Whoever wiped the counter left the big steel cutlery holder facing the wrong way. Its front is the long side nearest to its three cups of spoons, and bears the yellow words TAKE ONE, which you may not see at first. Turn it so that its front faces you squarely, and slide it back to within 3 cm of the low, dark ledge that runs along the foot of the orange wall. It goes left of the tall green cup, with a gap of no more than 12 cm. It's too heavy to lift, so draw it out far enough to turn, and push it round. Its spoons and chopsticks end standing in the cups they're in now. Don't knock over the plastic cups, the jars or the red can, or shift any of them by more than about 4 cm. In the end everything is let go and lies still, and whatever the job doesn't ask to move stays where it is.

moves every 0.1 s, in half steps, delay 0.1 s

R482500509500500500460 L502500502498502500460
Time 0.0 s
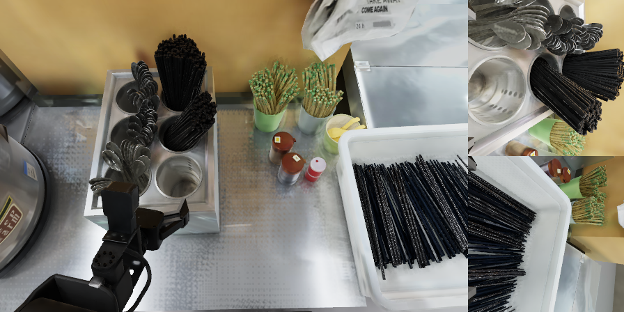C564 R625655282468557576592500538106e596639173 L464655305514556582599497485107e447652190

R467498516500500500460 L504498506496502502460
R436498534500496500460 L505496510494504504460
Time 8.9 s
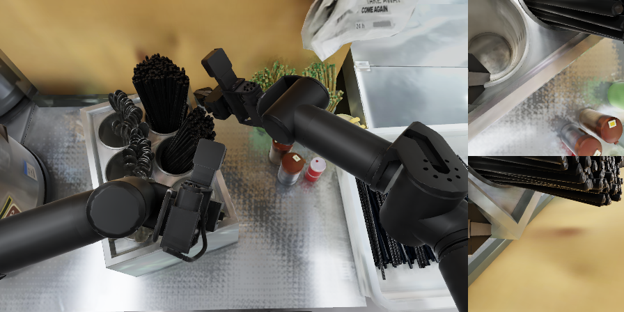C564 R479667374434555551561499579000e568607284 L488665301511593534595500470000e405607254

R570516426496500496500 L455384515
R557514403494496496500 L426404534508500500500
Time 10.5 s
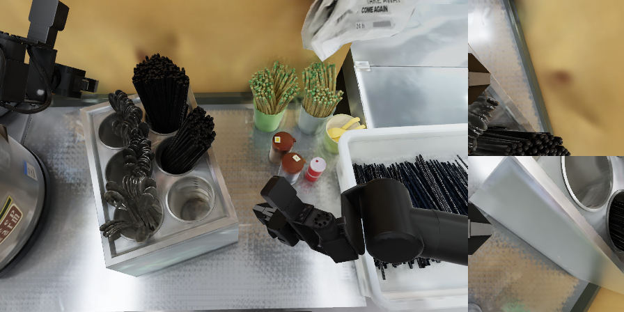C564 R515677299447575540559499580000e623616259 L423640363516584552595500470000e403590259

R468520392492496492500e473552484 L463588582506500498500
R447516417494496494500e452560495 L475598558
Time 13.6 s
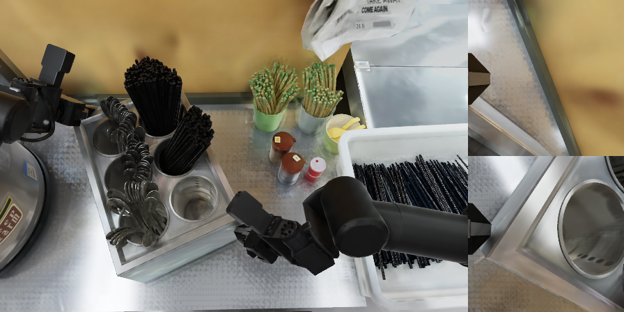C564 R505680290452584526552503586000e610622265 L411669363519585550592502461000e403597257

R513482547506500500500 L497514456486508501500
R513480547506500500500 L499512456486508501500
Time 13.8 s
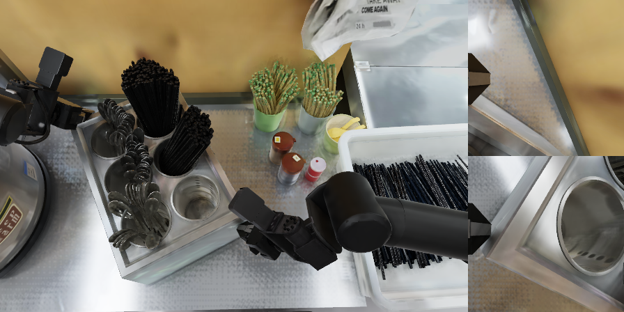C564 R506679291452584525550503586000e611621266 L410669360519586547591502459000e402597256

R511480549506498500500 L499512454486510501500
R511478551508498500500 L501510456488510501500e489502485
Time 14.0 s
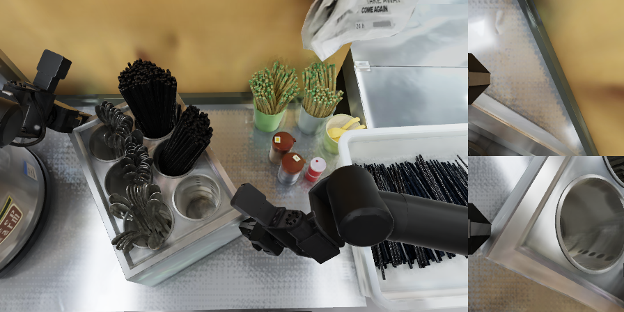C564 R507679292452585523548503588000e611619267 L409669357519588544590502457000e401596255

R509478554508498500500 L502510458486508501500e491502488
R509478554508496500500 L502512458484506501500
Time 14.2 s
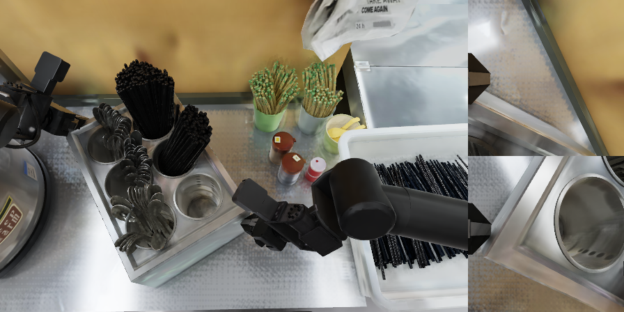C564 R509678294453585521546503589000e611617268 L408668355519589542589503454000e400595254

R509478556508496502500 L502514458488504499500
R507476556510496501500 L502514458492502498500
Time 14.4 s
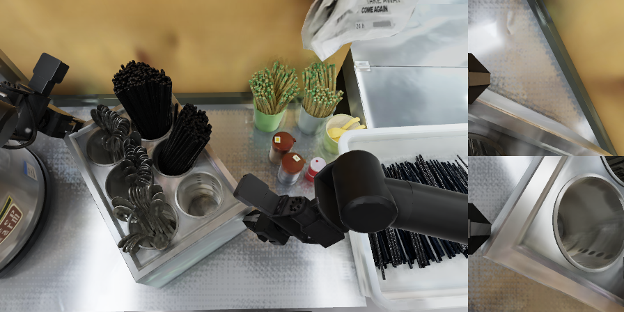C564 R510678296452586519543504590000e612616269 L407668352518590539588503453000e399595253

R507476556510496503500 L503514456492500496500
R505476554508494504500 L503516454492500496500
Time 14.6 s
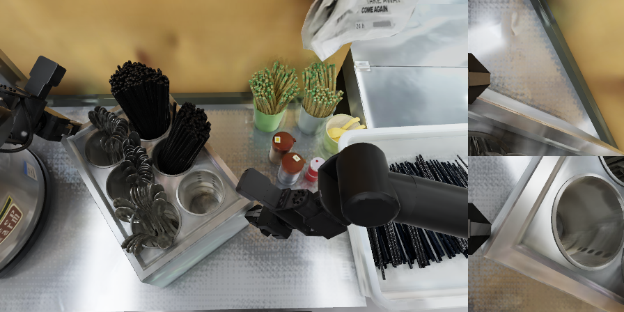C564 R511677298452586518540503592000e612614270 L405668350517590539588503453000e398594251

R503476554508494504500 L505516454492500496500
R501476554510494503500 L507516454494500496500
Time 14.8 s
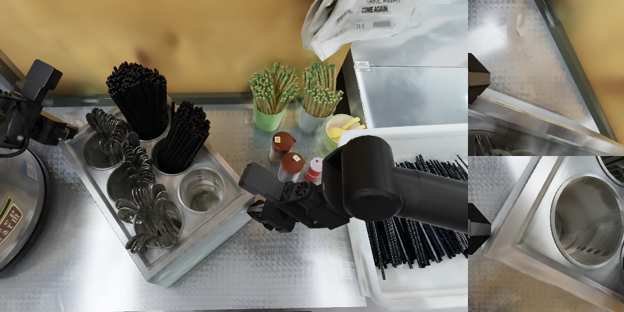C564 R512677301451586516536503593000e613612271 L404667347517591539588504453000e396594248

R501476554510494503500 L509516453494500494500
R499476554508494506500 L509516453492502494500
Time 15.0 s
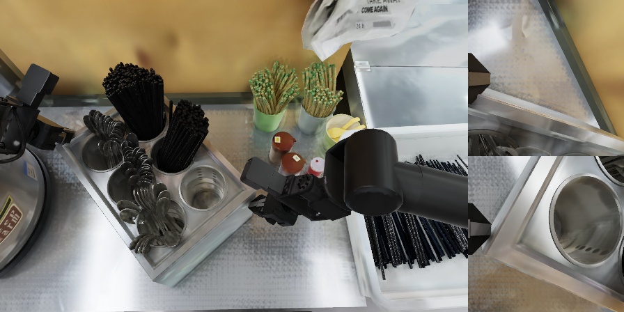C564 R513676304451586515533503594000e613610272 L403667344516590539589504454000e395593246

R497474554508492506500 L511516455492502494500
R495474554508492506500 L511514455492502494500
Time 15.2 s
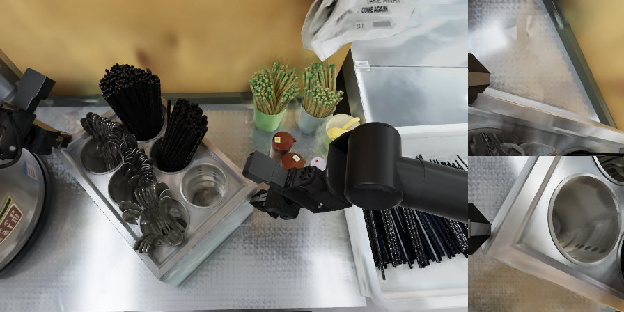C564 R513675306450586513530503595000e613608272 L402667342516591539589504454000e394593243

R493474552508492506500e494488508 L511514455494502494500
R489474551508492506500e492492508 L513514455494500494500
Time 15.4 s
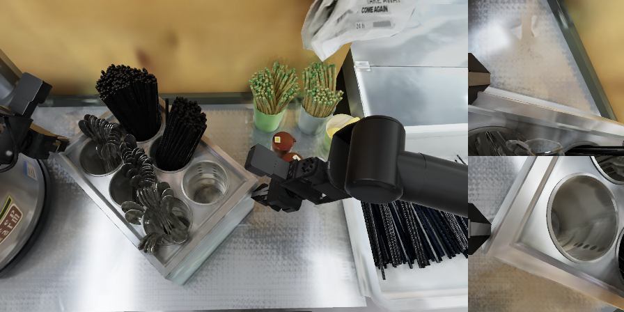C564 R514675310450586511526503596000e613606273 L401667339516591539589504455000e392592240

R487474549508492506500 L514514457494500494500
R485474547508492506500 L514512457494502494500
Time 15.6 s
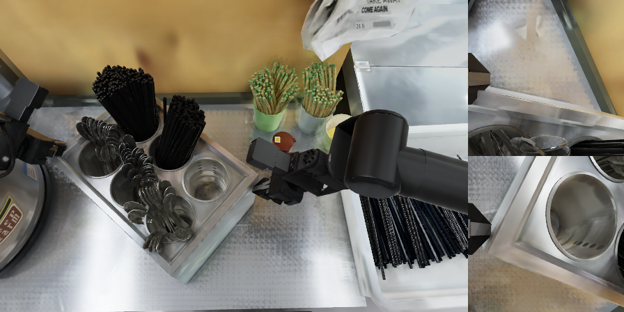C564 R515674313449586510523503597000e612606274 L400667336516591539590504456000e391591238

R483474545508490508500 L514512459494502494500
R480474543506490508500 L514512459494500494500
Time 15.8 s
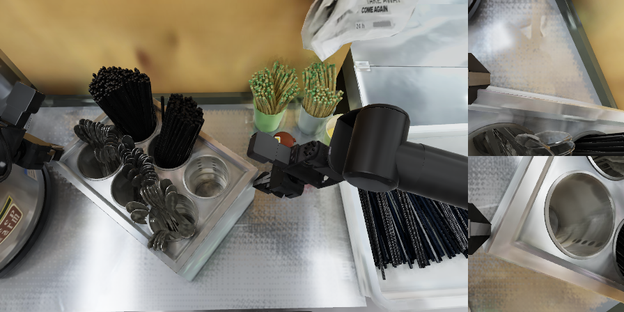C564 R515674316449585509520502598000e612604275 L399667333516591539590503456000e390590235

R480474541506490508500 L516510461494498494500
R478474541506488508500 L516510461494496494500
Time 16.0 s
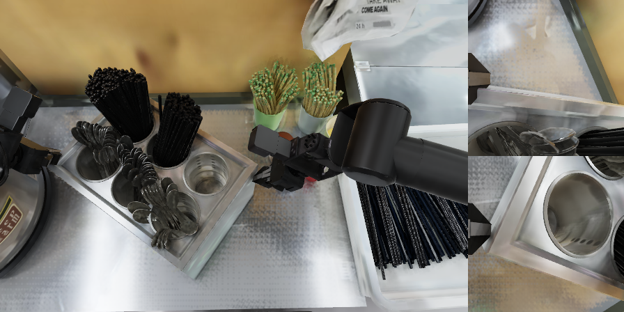C564 R515673319448585507517503598000e611603276 L399667330515591539590503457000e390590233

R476474539507488510500 L518510463496496494500
R476474537507490510500 L518510463496496494500
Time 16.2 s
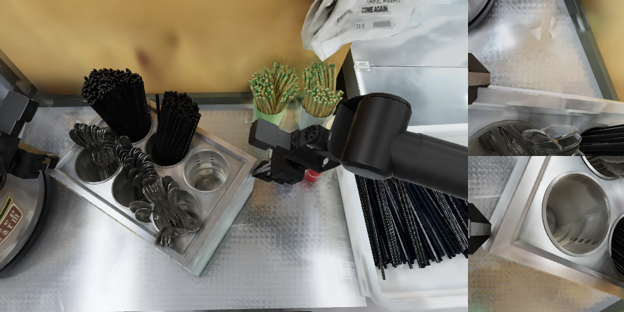C564 R515672322446584505514503599000e610602277 L398667328514591539591503460000e389589231

R474474534507490510500 L518508465494496494500
R474476534507490510500 L518508467494496494500
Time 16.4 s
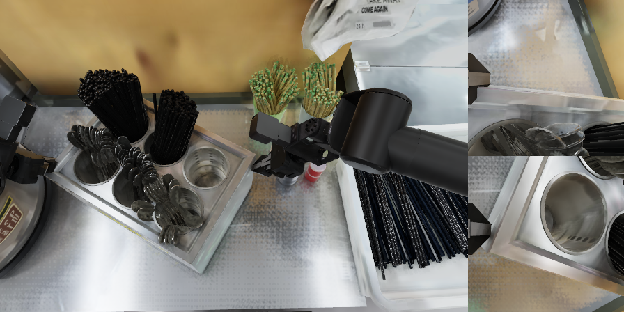C564 R514672325445583504511502599000e609601277 L397667325513591540592503462000e388588228

R472476534507490510500 L518508467496496494500
R472476532505488510500 L518508467496496494500
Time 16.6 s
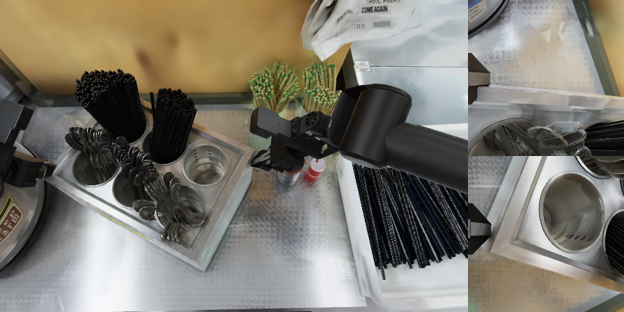C564 R514671328444583503509502600000e608601278 L397667323512591540593503465000e388587227

R470476530504488508500 L518508467496496494500
R468476528504490508500 L518508469496496494500
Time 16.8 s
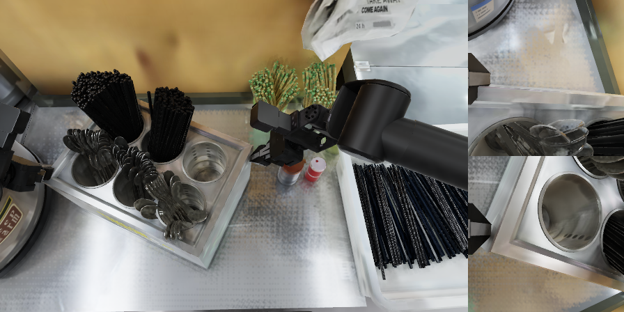C564 R513671331442582501505502600000e606601279 L396667321511591540594503467000e387586225

R468476528505490510500e474508509 L520508469496496494500
R465476526505488510500e474510507 L520508469496496494500
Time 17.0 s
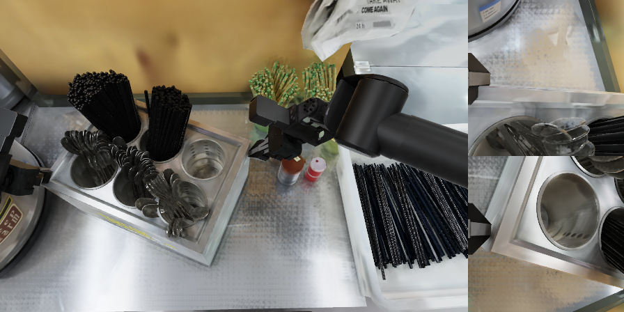C564 R512670334442581500503502600000e604601280 L396667319510591540595503470000e387585223

R463476526503490510500 L520508469496496494500
R463476522503490510500 L518508469496498494500
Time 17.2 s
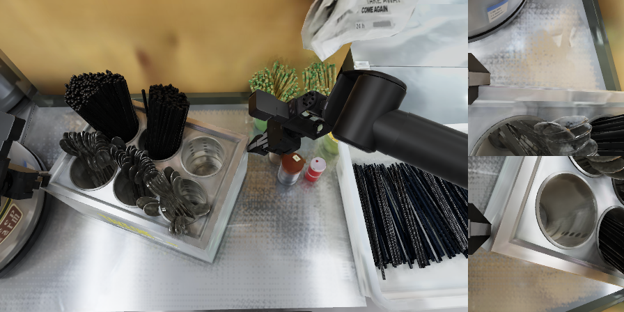C564 R511669337441581499500501600000e602602281 L396667317509591541596503472000e387584221

R461478522503488510500 L518508469496498494500
R461478522503488510500 L518508471496496494500
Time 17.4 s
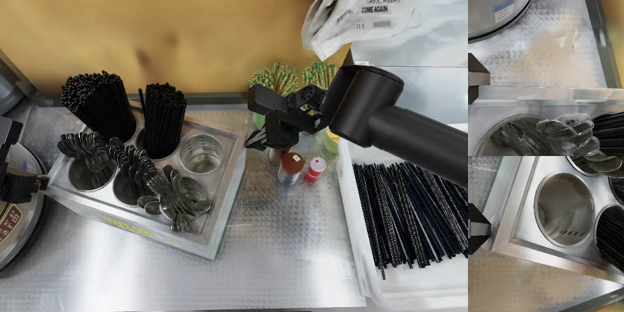C564 R510669339440580497498502600000e600602282 L395667315508591541597503474000e386584219

R463478518504490508500 L521508475496496494500
R465480512502492508500 L521508477498498494500
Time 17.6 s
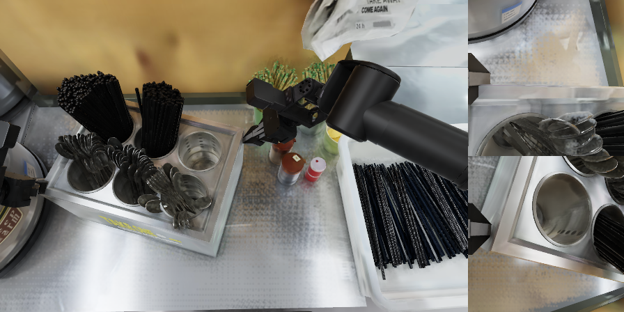C564 R509668342438579496495501600000e597602283 L395667313507591541597503477000e386583218

R470482504502494508500 L521508483498502494500
R474484497502494506500 L521508487496502494500
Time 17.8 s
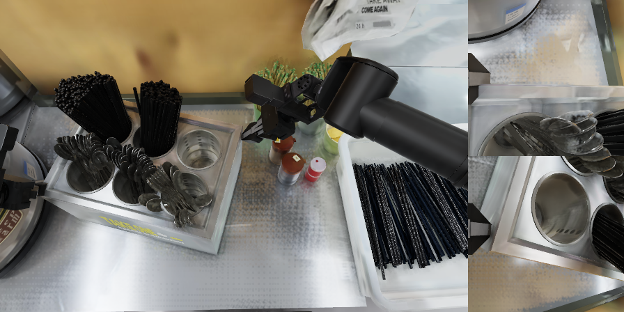C564 R508668344438578496494501600000e595602283 L395667312506591541598503478000e386582216

R476484493502494506500 L522508491496504494500
R476484493502494506500 L522508491496504494500
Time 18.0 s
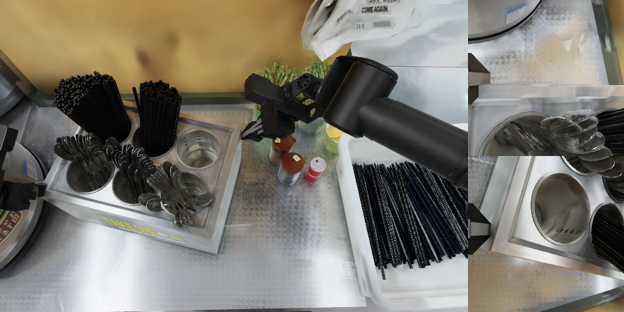C564 R508668344438578495494501600000e595602283 L395667312507591541598503478000e386582216

R476484493502496506500 L522508493496502494500
R476484493502496506500 L522508493496502494500
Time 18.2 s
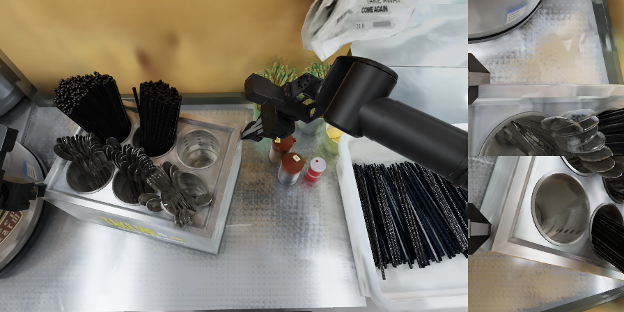C564 R508668344438578495494501600000e595602283 L395667311507591541597503478000e386582216

R476484493502496506500 L522506493498504494500
R476484493502496506500 L524506493498504494500
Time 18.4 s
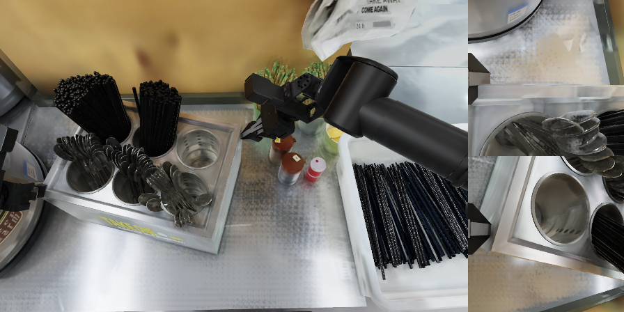C564 R508668344438578495494501600000e595602283 L395667311507591541598503478000e386582216

R476484493502496506500 L522506493498502494500
R475484491502496506500 L522506493498502494500
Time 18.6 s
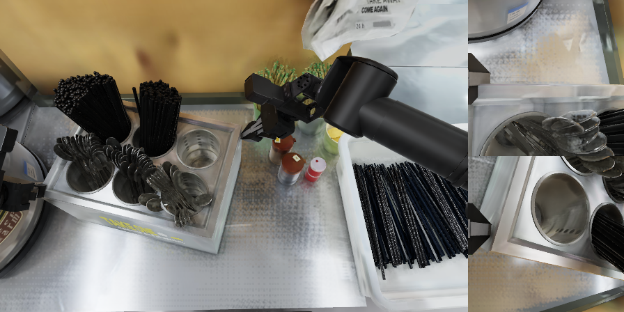C564 R508668344438578495494501600000e595602283 L395667311507591541598503478000e386582216

R475484491502496506500 L522506493498504494500
R475484491502494506500 L524506493496504494500
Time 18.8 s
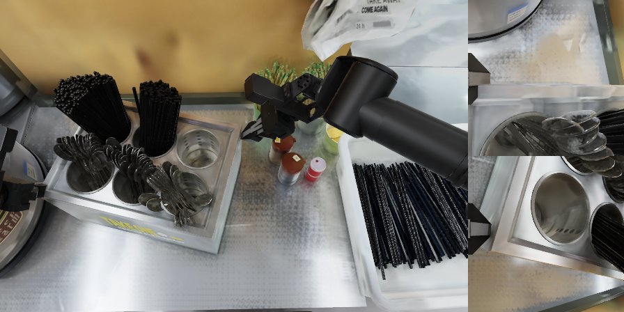C564 R508668344438578496494501600000e595602283 L395667311507591541598503478000e386582216

R475484491502494506500 L522506493496504496500
R475484491500496506500 L522506495498502496500
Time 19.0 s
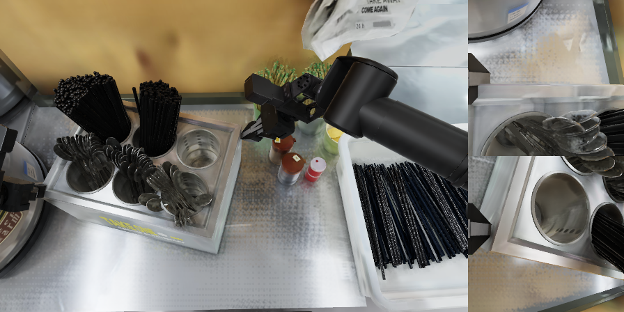C564 R508668344438578496494501600000e595602283 L395667311507591541598503478000e386582216

R475484491500496506500 L524506497498502494500
R475484491500496506500 L524506495498504494500
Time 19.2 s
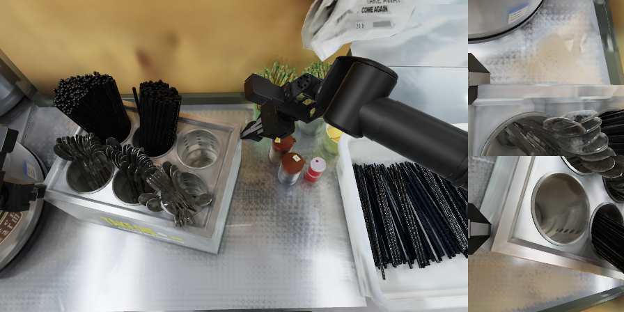C564 R508668344438578496494501600000e595602283 L395667311506591541598503478000e386582216

R475486491502496506500 L524504495498504494500
R490496493502498504500 L518504501498504494500
